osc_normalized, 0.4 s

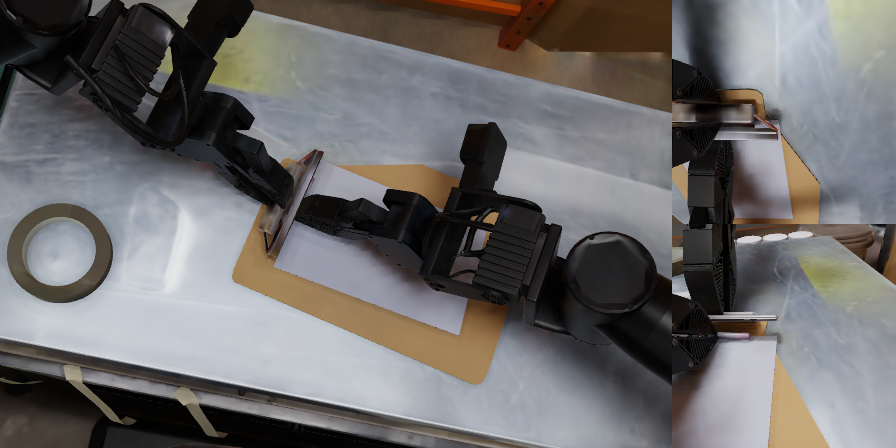R 388 -10 20, 16 75 -65, -13 -63 -76, 0. L 400 31 26, -13 -60 -79, -17 -77 62, 18. Camera 146 40 860, 27 -10 -96, 18 -97 15

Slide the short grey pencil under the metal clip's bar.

[-0.003, -0.013, 0.006, 0.000, 0.000, 0.000, 1.00, 0.000, 0.000, 0.000, 0.000, 0.000, 0.000, 1.00]
